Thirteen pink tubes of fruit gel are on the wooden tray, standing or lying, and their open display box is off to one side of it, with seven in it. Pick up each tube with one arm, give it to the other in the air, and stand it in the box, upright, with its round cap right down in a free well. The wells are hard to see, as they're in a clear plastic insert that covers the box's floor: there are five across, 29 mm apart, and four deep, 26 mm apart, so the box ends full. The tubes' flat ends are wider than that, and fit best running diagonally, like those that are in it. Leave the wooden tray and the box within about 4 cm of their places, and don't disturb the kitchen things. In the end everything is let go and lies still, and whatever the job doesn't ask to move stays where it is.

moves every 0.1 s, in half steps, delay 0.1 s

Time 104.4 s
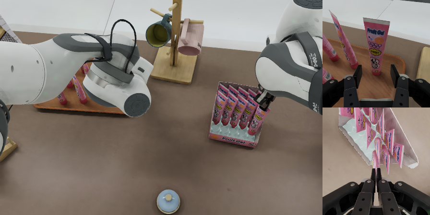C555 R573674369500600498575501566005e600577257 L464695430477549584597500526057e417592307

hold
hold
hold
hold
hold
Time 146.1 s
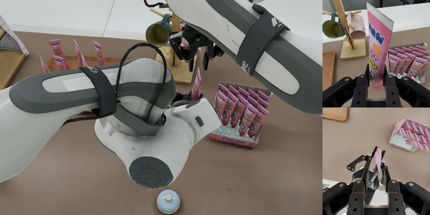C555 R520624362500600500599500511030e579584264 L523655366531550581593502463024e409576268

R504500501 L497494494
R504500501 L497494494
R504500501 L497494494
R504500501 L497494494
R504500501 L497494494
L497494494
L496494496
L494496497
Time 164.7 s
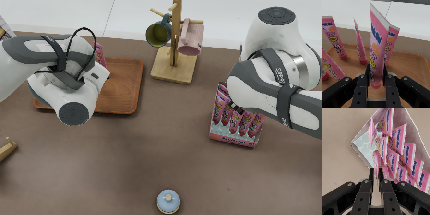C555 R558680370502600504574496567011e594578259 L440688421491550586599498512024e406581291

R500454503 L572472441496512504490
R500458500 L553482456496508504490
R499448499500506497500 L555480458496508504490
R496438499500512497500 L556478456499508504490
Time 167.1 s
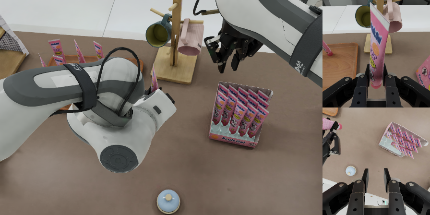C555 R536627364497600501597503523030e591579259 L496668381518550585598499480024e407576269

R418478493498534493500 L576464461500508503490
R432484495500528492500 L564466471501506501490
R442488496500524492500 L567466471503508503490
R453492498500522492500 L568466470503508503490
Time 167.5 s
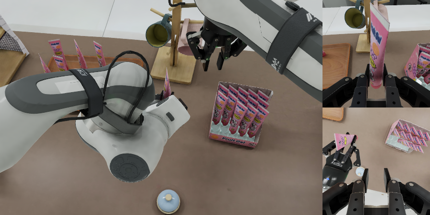C555 R527625362497600500599503511030e585581261 L505665374522550584597499476024e407576267

R459492498500520494500 L569466468500510503490
R464492497500518494500 L565470473500508503490
R474492498500514494500 L556470480500508503490
R483494498500512494500 L547472486500506503490
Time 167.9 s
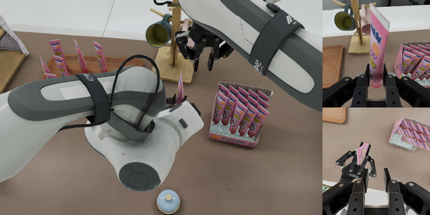C555 R522625362497600500600503506030e582582262 L514661369526549583596500471024e408576266

R487494499500512494500 L541474491500506503490
R490494499500510494500 L536476493
R490494499500510494500 L534480496500504503490
R490494499500510494500 L531482496
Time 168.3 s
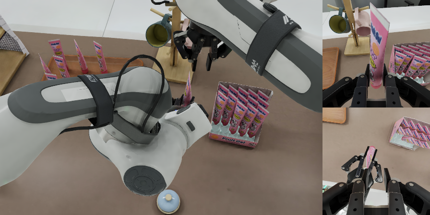C555 R521624362497600499600503505030e581583263 L518658366528549583595500468024e408576266

R490496502501508496500 L525484499500504503490
R492498503501504496500 L523482502
R497500503 L519478503500504503490
L519476503499506501490
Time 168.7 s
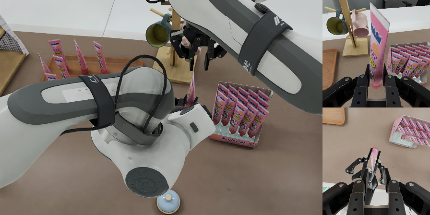C555 R520624362499600500600501501030e580583263 L520657365529548583594500466024e408576266

L516480503
R506498500 L514484502
R506498500 L510486504
R506498500 L509488505
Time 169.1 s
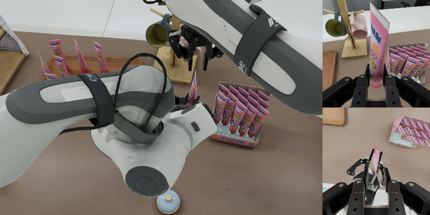C555 R519624362500600500600500501030e579584264 L521656365531548582594501465024e408576266

R506498500 L509488505
R506498500 L507490507
R504498498 L506492505
R504498498 L504498504
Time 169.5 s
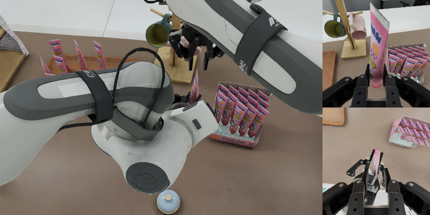C555 R520624362500600500600500501030e579584264 L521654365531548582593501464024e408576266

hold
L503504500
L503506500
L503506500
L503504500
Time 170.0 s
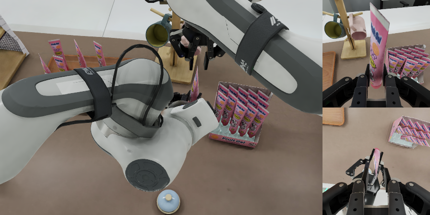C555 R520624362500600500600500501030e579584264 L522654365531549582593501464024e408576266

L503506500
L501506501
L501506501
L501506501
L501504501
hold
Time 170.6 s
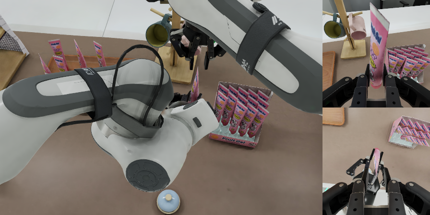C555 R520623362500600500600500501030e579584264 L522654365531549581593501464024e408576266

hold
hold
hold
hold
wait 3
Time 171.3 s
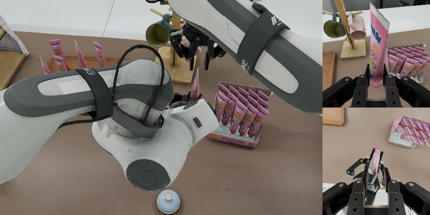C555 R520624362500600499600500501030e579584264 L522654365531549581593501464024e408576266

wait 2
R499506499503502500500
R499512499
R497520497504506501500
R496524496504508501500
R496526496504508501500
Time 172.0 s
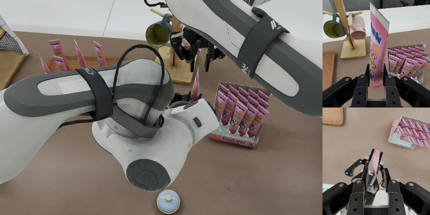C555 R521625362501600500600499502030e580583263 L522654365531549581593501464024e408576266

R496526496503508503500
R496518496503508503500
R496516499503508503500
R496514499501508501500
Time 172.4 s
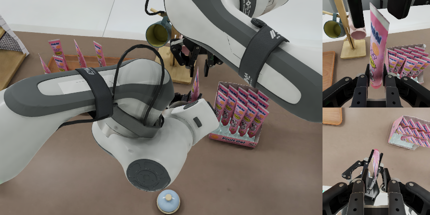C555 R521629361501600501600499502030e581582261 L522654365531549581593501464024e408576266

R494510500501508501500
R494510500501508501500
R493510502503508503500
R493510502503508503500
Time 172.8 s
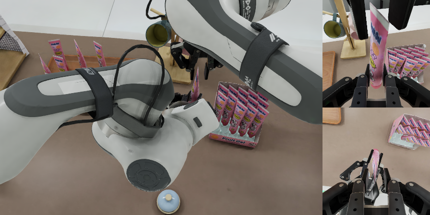C555 R521631361501600501600499502030e582582261 L522654365531549581593501464024e408576266

R493510502503508503500
R494506500501508501482
R496502502503508500482
R494498503504508501483
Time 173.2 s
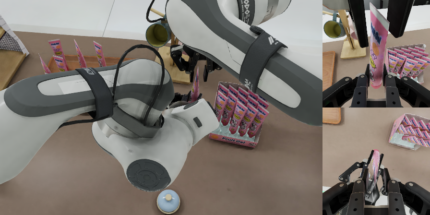C555 R521633361500600500600500502022e582582261 L522654365531549581593501464024e408576266

R494498503504508501500
R493496502503508503500
R493496502501510501500
R496498502501508501500
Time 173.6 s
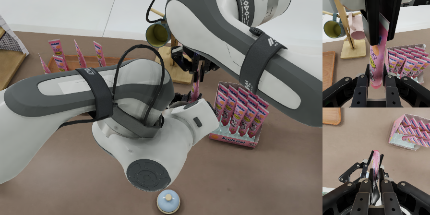C555 R521633361500600501600500501012e583581260 L522654365531549581593501464024e408576266

R496498502
hold
hold
hold
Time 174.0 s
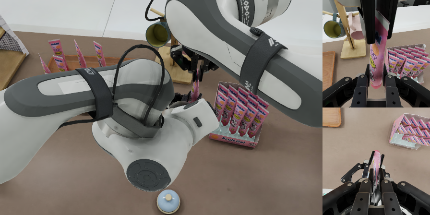C555 R520633361500600502600500498012e583581260 L522654365531549581593501464024e408576266

R500500500500500500488
R500500500500500500488
R500500500500500500488
R499500499500498500494
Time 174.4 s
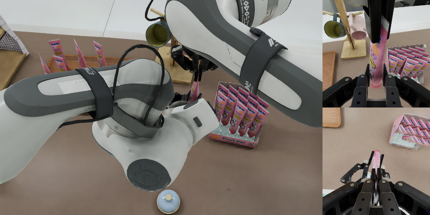C555 R520633361500600502600500498006e583581260 L522654366531549582593501464024e408576266

R499500499500498500495
R499500499500498500495
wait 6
L500500497500500500534
L500500497500500500534
L500500497500500500534
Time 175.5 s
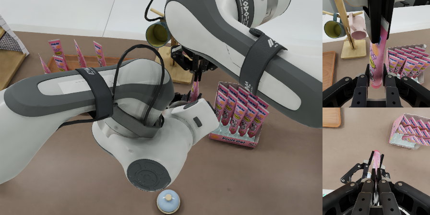C555 R520633361500600502600500498005e583581260 L522654365531549582593501464029e408576266

L499500499500500500524
R506500505 L497500503500500500510
R506500505 L497500503
R506500505 L497500503
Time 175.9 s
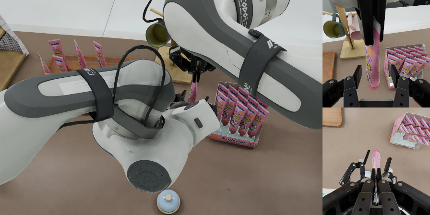C555 R519633361500600502600500499005e583581260 L522654365531549581593501464058e408576266

R506500505 L497500503
R506500505 L497500503
R504500504 L497500503
L497500503
hold
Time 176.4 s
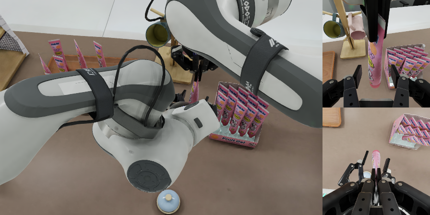C555 R520632361500600502600500498005e583581260 L522654365531549581593501464058e408576266

hold
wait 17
R500502508 L495494487
R504502517 L490488478
R517510529500494500495 L476482467500496500500
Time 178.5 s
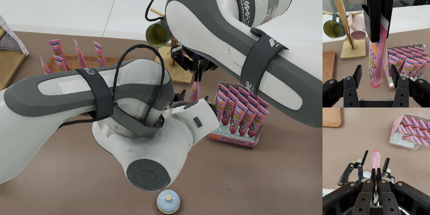C555 R520632361500600502600500499005e583581260 L522654365532549581593500464058e408576266

R527518541500488500495 L458474460500494500500
R540530539499478499495 L437486480500488503500
R547542532499470499495 L418500504500484503500
R543544521497470500495 L413514524500480503500
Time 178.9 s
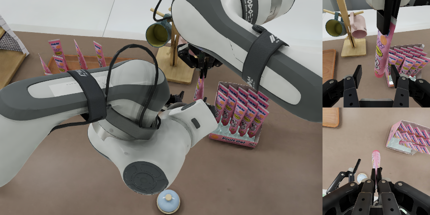C555 R525635365501600503600499507005e583582261 L520653363531549581594499465058e406576264

R543544512497470500495 L410526543499478501500
R544540505499468499495 L413532551499476501500
R545538501499466499495 L415534555497476500500
R540526498500474500495 L435526541500480500500
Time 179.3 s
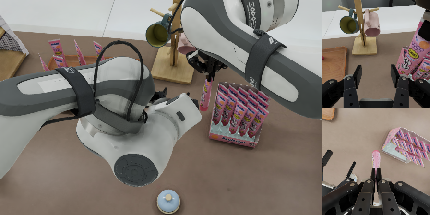C555 R530642368501600501597499523005e584582262 L509656370522551583596501474058e405575263

R544524496500474500495 L438528544501482499500
R551524498501472499495 L440532548501480499500
R557530497501468496495 L435540557500478497500
R549524496501476496495 L449534548499482499500
